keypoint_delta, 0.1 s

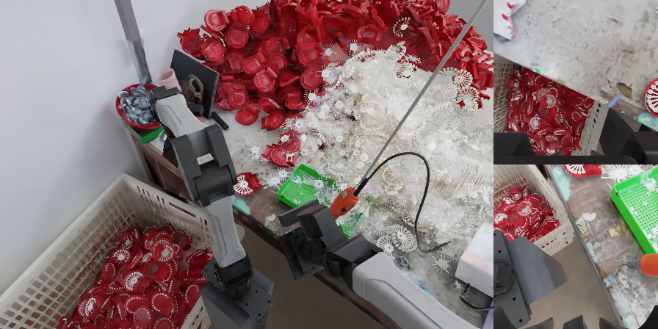R 137 756 303, -25 84 48, 89 0 46, 55. L -191 745 596, 6 97 22, 97 -1 -22, 33. Camera 1302, 0 78 63, 100 0 0

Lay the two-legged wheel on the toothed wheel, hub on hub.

R531490458500499500500499500 L500500500505500499496500501
